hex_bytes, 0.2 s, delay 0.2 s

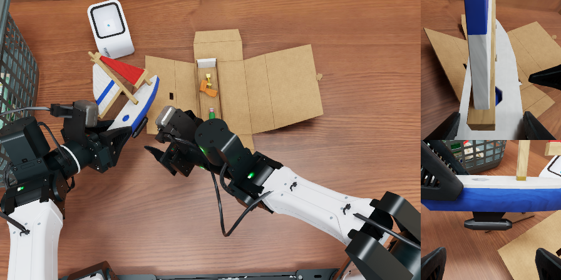R -103 739 265, -79 41 46, 50 0 87, 69. L -183 719 269, 60 43 67, 79 -41 -45, 44. Camera 901, 0 95 32, 100 0 0

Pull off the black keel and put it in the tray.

7FE7EA86A7E58148134CF800800800800800800B25
